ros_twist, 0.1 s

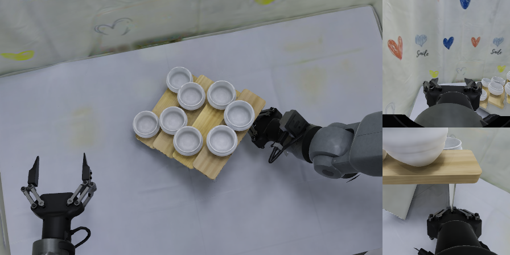R 459 -176 26, 51 44 -74, 69 -73 4, 3. L 411 205 229, 95 -16 -26, -16 -99 1, 89. Camera 159 7 1227, 25 -6 -97, -22 -97 0

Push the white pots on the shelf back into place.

right_twist: {linear: {x: 0.060, y: -0.003, z: -0.002}, angular: {x: 0.01, y: 0.01, z: 0.49}}
right_gripper: {position: 0.000}
left_twist: {linear: {x: 0.000, y: 0.000, z: 0.000}, angular: {x: 0.00, y: 0.00, z: 0.00}}
left_gripper: {position: 0.089}
